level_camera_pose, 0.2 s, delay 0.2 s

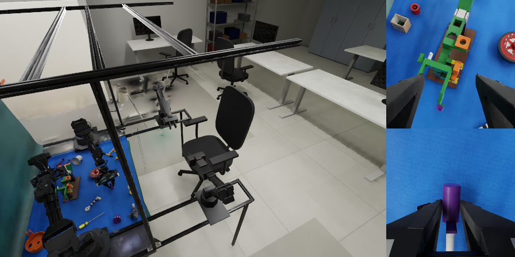R -569 1145 764, 16 96 -21, -80 0 -60, 15. L -762 852 636, -46 67 58, 78 0 62, 47. Camera 1182, 0 63 77, 100 0 0
R358786441516596479420500440015 L309713409454567558578500562047

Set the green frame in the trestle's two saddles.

R357790441516597480420501440000 L309713409454567558578500562048
